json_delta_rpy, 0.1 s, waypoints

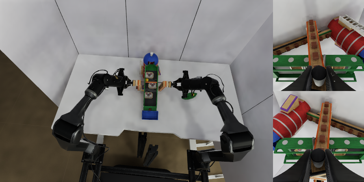R 351 -140 213, 42 52 -74, -86 -3 -50, 18. L 343 127 212, 45 -48 -76, 86 1 51, 17. Camera -149 49 993, 49 3 -87, 7 -100 1

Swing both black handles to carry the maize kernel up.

{"right": {"position": {"x": -11.3, "y": -1.3, "z": -10.1}, "rotation": {"roll": -0.6, "pitch": 2.9, "yaw": -0.2}, "grip": 0.00}, "left": {"position": {"x": 16.4, "y": 0.7, "z": 5.1}, "rotation": {"roll": -0.2, "pitch": -2.4, "yaw": 1.0}, "grip": 0.00}}
